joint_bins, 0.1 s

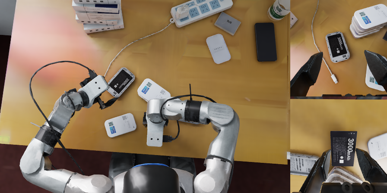R joints -78 -33 86 -4 -6 -10 73, 187 -20 40, -22 2 -98, 11 99 0, 48. L joints -46 76 -50 -6 -55 26 -34, 312 128 89, 36 -64 -68, -86 -50 1, 77. Camera 131 14 1115, 14 0 -99, -4 -100 0

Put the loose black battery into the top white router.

138 110 122 117 139 142 122 107 128 128 128 128 128 128 128 241
